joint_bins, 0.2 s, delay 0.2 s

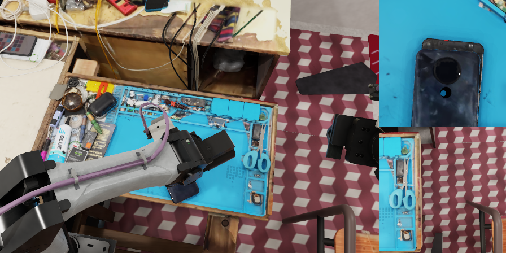R joints -13 73 91 -79 -6 -10, 271 -295 322, 48 -1 -88, -2 -100 0, 90. L joints -53 103 69 -57 -29 -91, 254 48 101, 38 29 -88, 61 -79 0, 90. Camera 53 -37 798, 37 6 -93, 16 -99 0

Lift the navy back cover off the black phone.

128 128 128 128 128 128 255 127 130 120 140 129 131 255
